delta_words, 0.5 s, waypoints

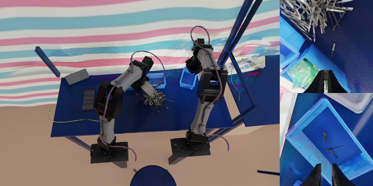R 308 865 624, 2 99 17, 50 13 -85, 12. L -22 869 513, -5 99 15, -61 9 -79, 4. Camera 973, -2 88 48, 100 2 0

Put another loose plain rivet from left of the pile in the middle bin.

R left 83 down 2 near 81 ccw 23 tipleft 3 close 1 L right 67 down 7 away 66 tipnear 1 ccw 12 tipright 17 close 4
